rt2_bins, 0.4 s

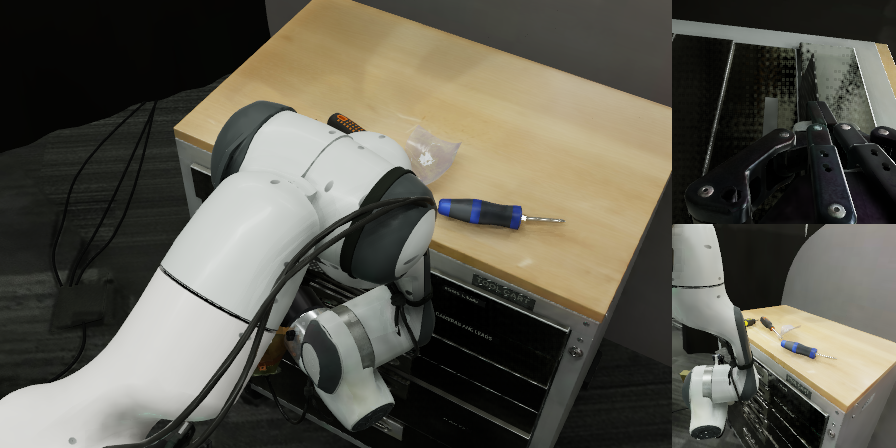R 519 240 -133, 45 89 0, -9 5 99, 2. Camera -143 -313 889, 57 35 -74, 52 -85 0

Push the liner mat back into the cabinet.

0 128 127 128 128 128 127 174
